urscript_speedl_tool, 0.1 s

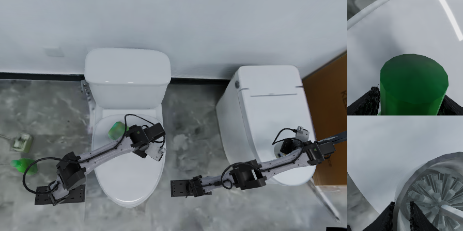R 706 954 205, 23 89 39, 93 -9 -34, 16. L 56 1064 192, 17 99 1, -47 9 -88, 50. Camera 1591, 17 93 31, 98 -18 0

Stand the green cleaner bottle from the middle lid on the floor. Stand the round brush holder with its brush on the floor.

speedl(in_tool([-0.005, 0.000, 0.002, -0.01, -0.02, 0.00]), a=5) # right
rq_move(255) # right
speedl(in_tool([-0.019, -0.020, -0.119, -0.01, 0.28, -0.01]), a=5) # left
rq_move(232) # left
